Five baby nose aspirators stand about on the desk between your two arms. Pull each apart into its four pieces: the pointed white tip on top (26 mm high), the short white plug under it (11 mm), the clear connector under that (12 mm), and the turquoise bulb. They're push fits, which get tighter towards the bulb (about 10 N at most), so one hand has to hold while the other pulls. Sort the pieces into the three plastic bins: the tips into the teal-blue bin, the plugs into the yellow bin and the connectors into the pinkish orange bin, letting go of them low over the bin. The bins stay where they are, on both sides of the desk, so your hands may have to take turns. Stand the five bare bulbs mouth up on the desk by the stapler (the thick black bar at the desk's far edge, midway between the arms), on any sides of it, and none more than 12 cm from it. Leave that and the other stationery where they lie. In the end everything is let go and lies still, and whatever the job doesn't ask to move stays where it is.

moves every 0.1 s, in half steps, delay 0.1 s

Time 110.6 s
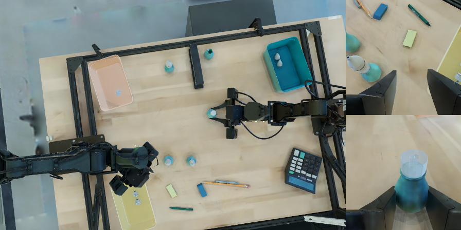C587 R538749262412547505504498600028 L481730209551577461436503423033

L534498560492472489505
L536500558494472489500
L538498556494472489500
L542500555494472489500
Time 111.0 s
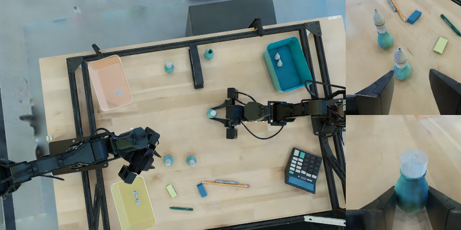C587 R538749262412547505504498600028 L490729221564570469453504412037

L544502555494470489500
L545502553494470487500
L547502551496472485500
L549506550496472487500
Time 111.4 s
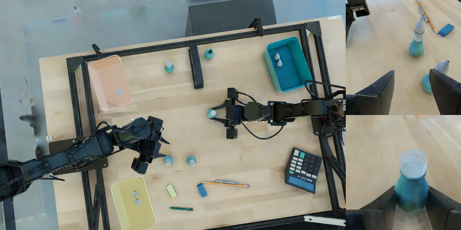C587 R538749262412547505504498600028 L500730232575563480472503404037

L551506550496470487500
L552506546498472488500
L552508546498472486500
L554508544498472486500
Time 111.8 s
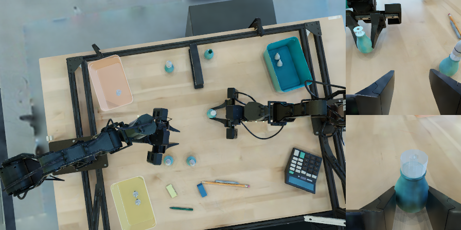C587 R538749262412547505504498600028 L511731241583556495492504400037

L552508544498472488500
L554506544500472488500
L554508544500472486500
L554508544502472486500
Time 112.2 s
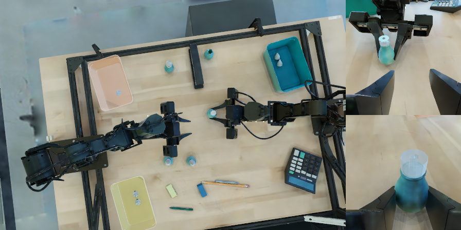C587 R538749262412547505504498600028 L523733251587548511511503401037

L554508544502472486500
L555512540501476490500
L555514536501482492500
L554514528501490496500
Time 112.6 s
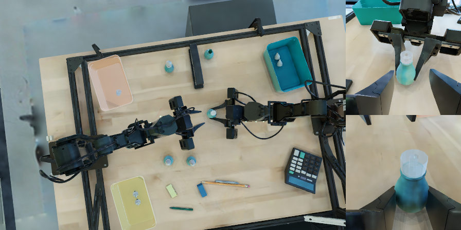C587 R538749262412547505504498600028 L535735260587542527528503404037

L551514522
L542506514
L533502511
L519500505500500498471
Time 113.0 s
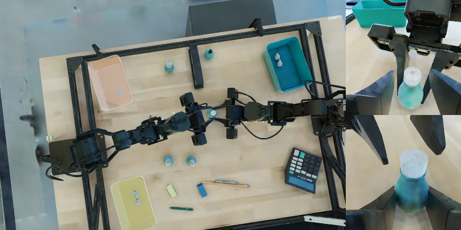C587 R538749262412547505504498600028 L544737263587541528529503404037

L508500503500498498471
L502502498500500500482
L500500498500500502490
L500500500500500500490
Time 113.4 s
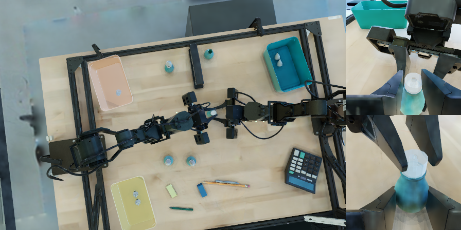C587 R538749262412547505504498600028 L545737263587541528530503405019

L500500500500500500490
L498492500
L500480500
L500474500
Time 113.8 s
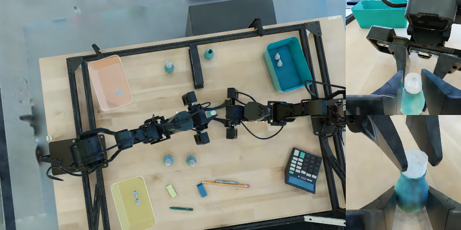C587 R538749262411546505504498600028 L544736263586542528530503405019

L500468500
L502466500
R502506500 L502462500
R502508500 L504470501
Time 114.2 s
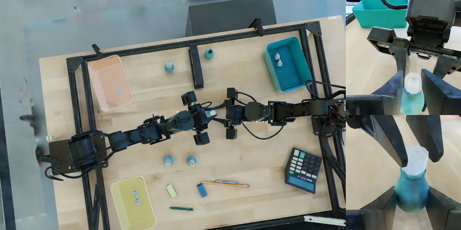C587 R537747262410543504504498600028 L544734263585545528530503405019

R504508501 L504480503
R506512501 L506482503
L502494502
hold
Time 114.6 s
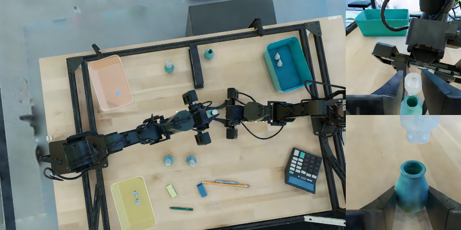C587 R538750262412547505504498600028 L545729264587541529530503405019

hold
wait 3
L483500504499496504490
L465502507497490506490
L445504514497484510490
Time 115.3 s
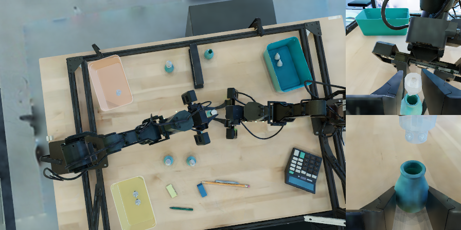C587 R538749262412547505504498600028 L542729264585543530532503405019

L435504519494482511490
L429502518494482513490
L429502518494480513490
L429504518494480513490
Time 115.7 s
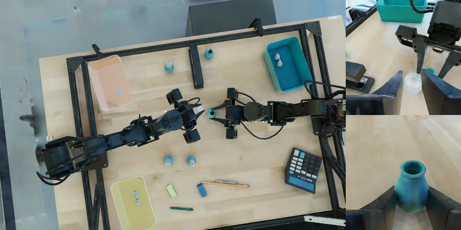C587 R538749262412547505504498600028 L529730268577551539543503410019

L426504519492480513490
L429504518492482511490
L429504518492480511490
L429504518492480511490
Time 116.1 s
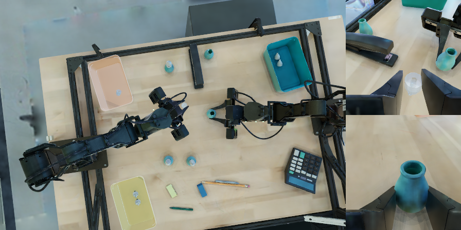C587 R538749262412547505504498600028 L515730272567559546555503416019

L429502518492480513490
L429502518490482513490
L429502516490482511490
L429502516491480509490
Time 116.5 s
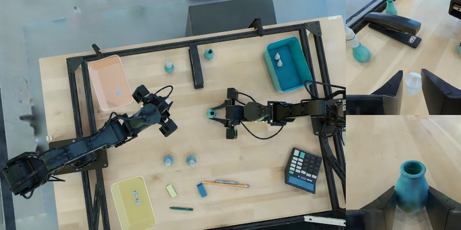C587 R538749262412547505504498600028 L500730276555567550565503424019

L427504517490480511490
L427504517490480511490
L429502516490482511490
L431500514489482508490
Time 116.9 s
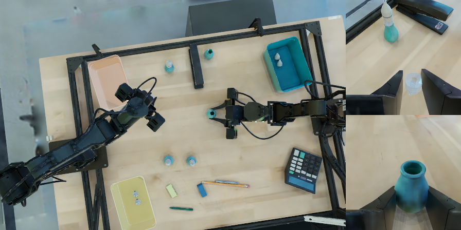C587 R538749262412547505504498600028 L486731280543574552575503434019

L429500516489482508490
L431500516489482508490
L431500516489482508490
L431500516489482506490
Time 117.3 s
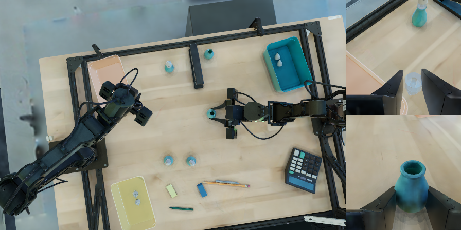C587 R538749262412547505504498600028 L472731284532580551583503444019

L431500516489482506490
L431502516489480506490
L431504516487480508490
L437518517482482510490
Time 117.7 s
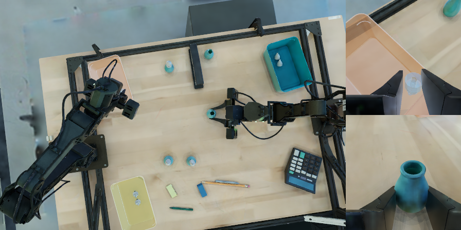C587 R538749262412547505504498600028 L458731288521585548590502456019

L444532520480484509490
L467550519478490509490
L483560520478496509490
L496538512487500504490
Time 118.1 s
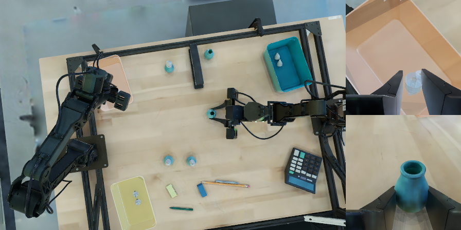C587 R538749262412547505504498600028 L451741291512593536593502462019

L501532508490500502490
L504536511489500504490
L503526508493500503490
L499510504498500502515
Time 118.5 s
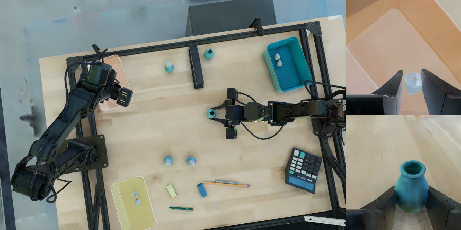C587 R538749262412547505504498600028 L451747293510595530592502462019

L500504500498500500515
L499494496502498500512
L497482493506498499500
L495464491508500497500
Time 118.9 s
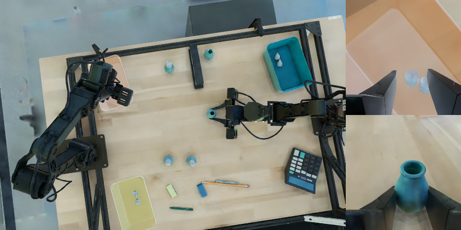C587 R538749262412547505504498600028 L451745293511594531593502462033

L494454487511500496500
L497468492507500497500
L498490498
hold
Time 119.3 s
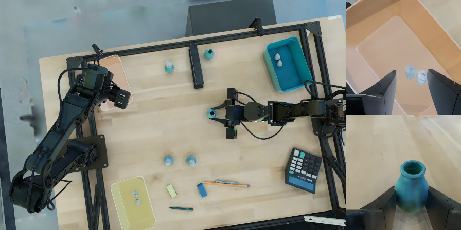C587 R538749262412547505504498600028 L450739291512593535593502463033

hold
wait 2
R500488502
R502480502
R502474500
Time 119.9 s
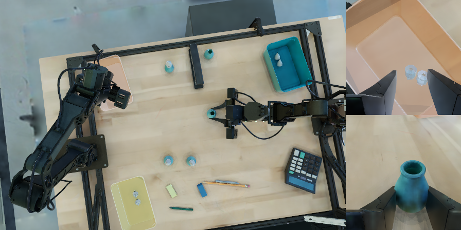C587 R538748262412547505504498600028 L450739291512593535593502463033

R500472500
R500472500
R500472500
R500470500
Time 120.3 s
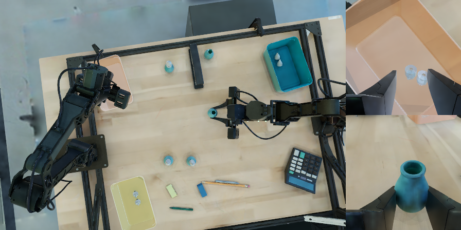C587 R538742262412547505504498600028 L450739291512593535593502463033

R500470500
R500470500
R500470500
R500470500
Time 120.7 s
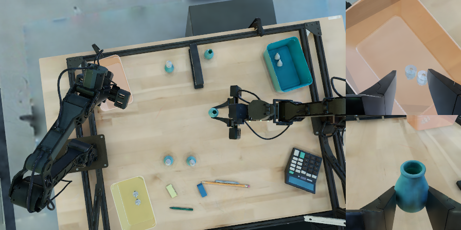C587 R538737262412547505504498600028 L450739291512593535593502463033

R500470500
R500470498
R500472500
R498470500
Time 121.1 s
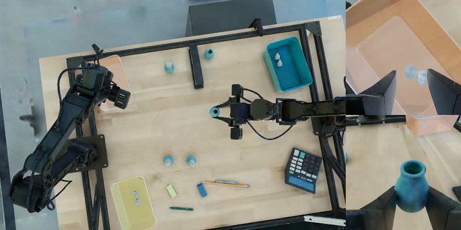C587 R538731262412547505504498600028 L450739291512593535593502463033

R498470500
R500470500
R500470498
R500480500
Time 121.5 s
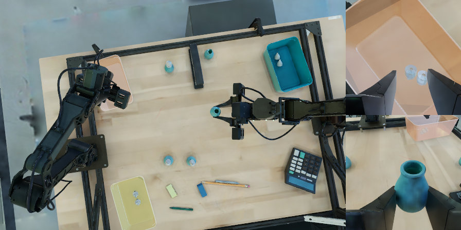C587 R538725262412547505504498600028 L450739291512593535593502463033

R500492500
hold
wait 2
R497506510
R490520541503498496490
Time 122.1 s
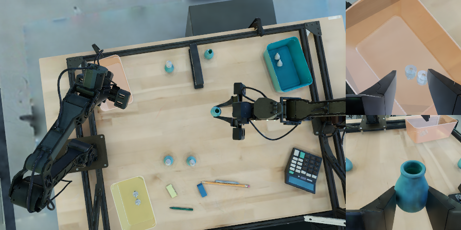C587 R538725263412547505505498600028 L450739291512593535593502463033

R486542579503494494490
R490556612503492494490
R501564630503492496490
R516564638502492500490
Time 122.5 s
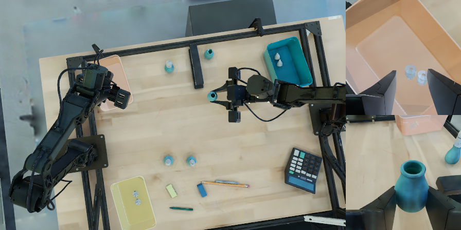C587 R537735283413550502501497600028 L450739291512593535593502463033

R528556627499492504490
R533548602499494504490
R523528560
R511512524
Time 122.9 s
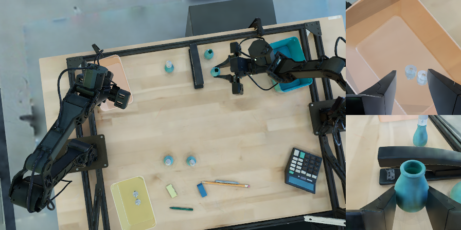C587 R543744303412547498497498600028 L450739291512593535593502463033

R501502504
hold
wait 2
R494506499
R488514500
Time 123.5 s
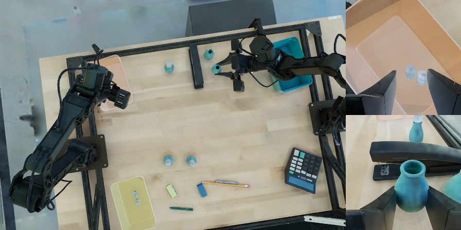C587 R543745304412547498496498600028 L450739291512593535593502463033

R484514500
R482514499
R482514499
R484514500
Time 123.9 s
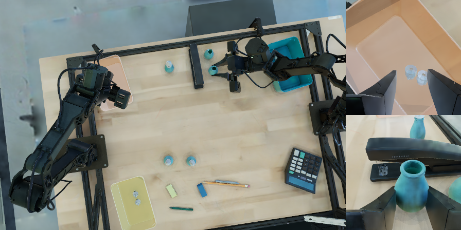C587 R539748303412547498496498600028 L450739291512593535593502463033

R486516500
R490516501
R494510499500500500516
R498504502500500502516
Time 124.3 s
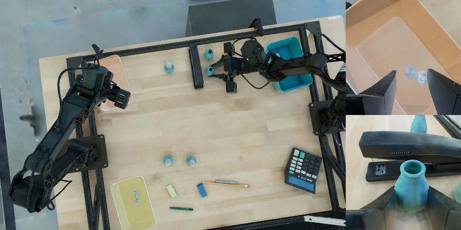C587 R537751303412547498496498600032 L450739291512593535593502463033

R498502502500500502511
hold
R502490500
R502480500
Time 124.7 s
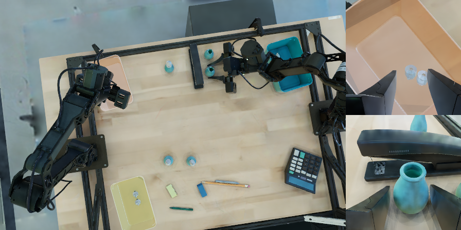C587 R537751303412547498496498600043 L450739291512593535593502463033

R502474498
R502474498
R502474498
R504474499
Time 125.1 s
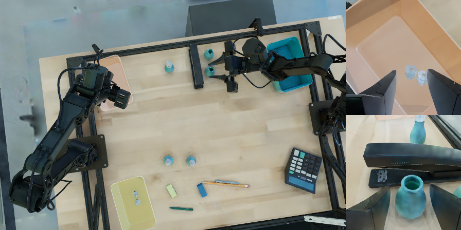C587 R538746303412547498496498600043 L450739291512593535593502463033

R502472500
R502472498
R502470500
R502470500
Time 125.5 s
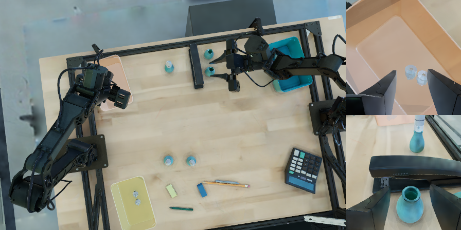C587 R538740303412547498496498600043 L450739291512593535593502463033

R502472500
R504470501
R502482498
R500490500
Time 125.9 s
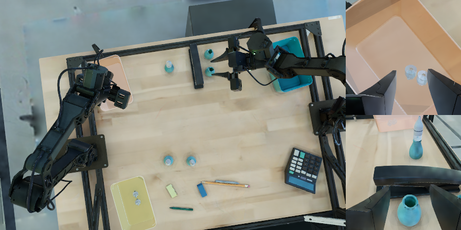C587 R538735303412547498497498600043 L450739291512593535593502463033

hold
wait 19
R495502491
R480502461502496500500
R463504420502492500500
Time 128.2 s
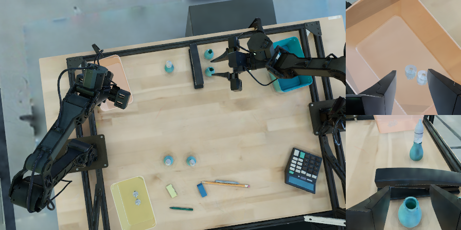C587 R537735300412547497495497600043 L450739291512593535593502463033

R453502382502488500500
R451502351500486502500
R458498330499486504500
R471496314499484506500
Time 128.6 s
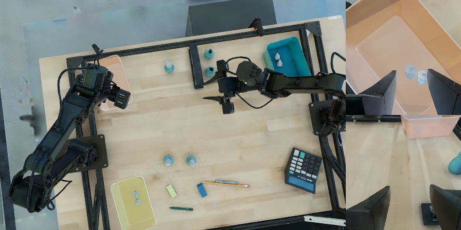C587 R528735272412545489486496599043 L450739291512593535593502463033

R488494306499484508500
R505492315495484509500
R519494331493486507500
R525490360493490507500
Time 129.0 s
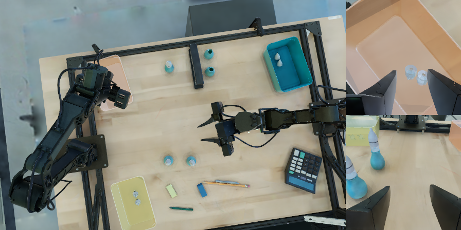C587 R528734235411540478474497597043 L450739291512593535593502463033

R526492395495492505500
R517496438497496504500
R507500477
R501502494
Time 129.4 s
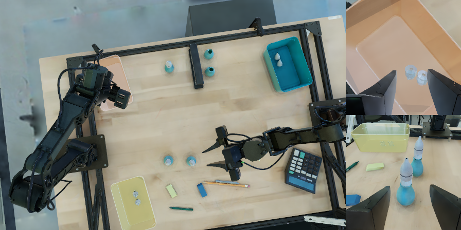C587 R532733221411537474471498596043 L450739291512593535593502463033

R500500500
hold
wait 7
R492502499 L508492501511502496500
R485500494 L518484505519506493500
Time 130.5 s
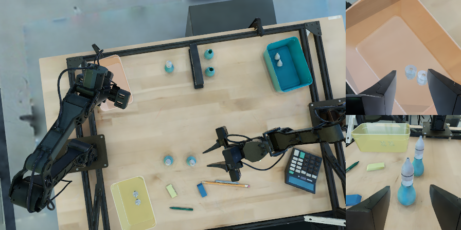C587 R531733221411537474471498596043 L451739291513592537593502462033

R481502493 L521482505524506491500
R483502491 L523478509526506490500
R487504494 L521482507524506489500
R487502494 L521482507524506489505
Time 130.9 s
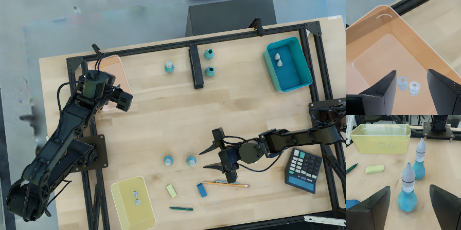C587 R528733219411537474471498596043 L456735293521583551591502458033

R485502494 L521480505524506489505
R484502496 L521480505522506489500
R484502496 L521480507522506489500
R487502494 L521480507522508489500
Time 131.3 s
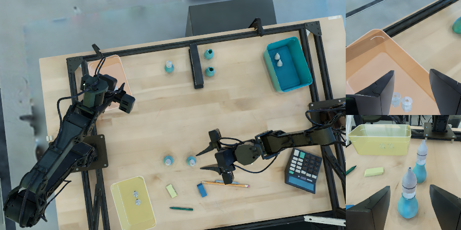C587 R525733218411537474471497596043 L460731294529573562589503455037

R487502494 L521480505522508489500
R485500494500498500494 L519480507522506489500
R484500496500500500494 L519480505522506489500
R488502496 L519482507520504489500
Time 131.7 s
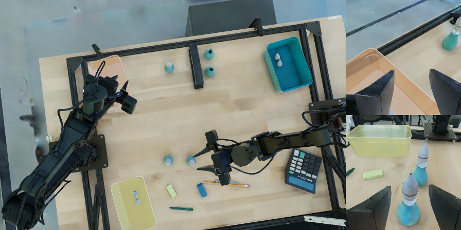C587 R522733218411537474471498596038 L464726296538560571587503451037

R490502497 L514488504513504492500
R490502497 L512486504513504494505
R490498499 L514488502513504494505
R492500497 L514490502513504492500
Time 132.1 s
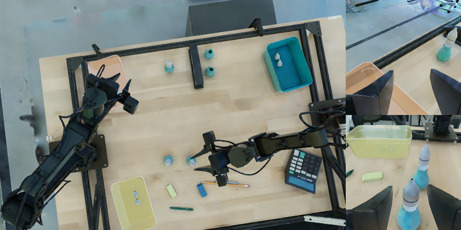C587 R520734217411537474471497596037 L467723296543550575586503449042

R492500497 L510490503511504494500
R492502497 L508492503509502495500
R494500499500500500471 L506496501
R496502501500500500471
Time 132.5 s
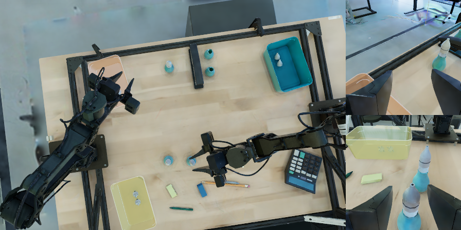C587 R519734216411537474471497596026 L469721297546544577585503447042

R498502498498498500483
R500502500500500500490
R500500502500500500491
R500500500500500500491
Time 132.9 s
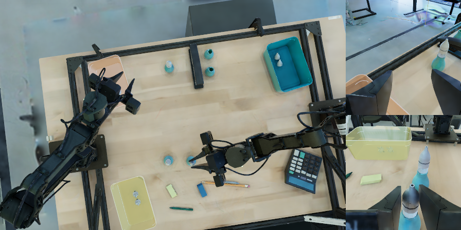C587 R519734216411537474471498596018 L469721297546544577585503447042

R500496498
R500492500
R500490500
R500492498
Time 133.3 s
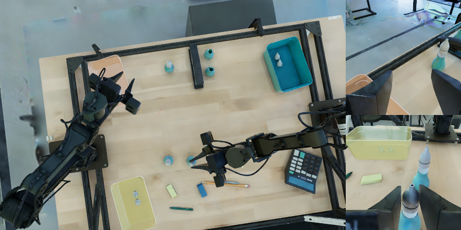C587 R519733216411537474471498596018 L469722297546544577585504447042

R498490500
R500492500
R500492502
R500492500
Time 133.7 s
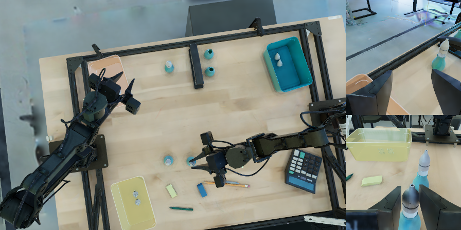C587 R519732216411537474471498596018 L469722297546544577585504447042

R500492498
R500494500
R500494502
R500492502
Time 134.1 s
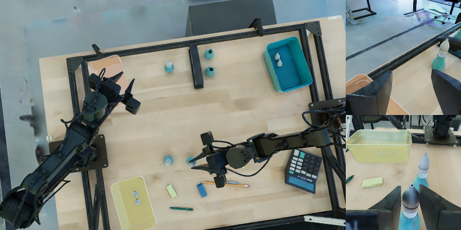C587 R519730216411537474471498596018 L469722297546544577585504447042

R500490500
R500492500
R500492500
R500494500
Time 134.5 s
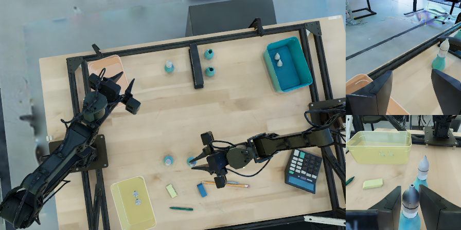C587 R519729216411537474471498596018 L469722297546544577585504447042

R500496500
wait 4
R505500509
R522500531500504500490
R546502561500510500490
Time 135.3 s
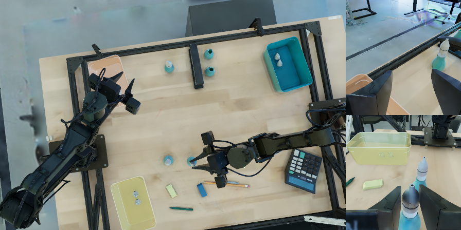C587 R520728219411537475472498596018 L469722297546544577585504447042

R569506581500514498490
R583510593500516498490
R595512593500516500490
R598516587500516500490
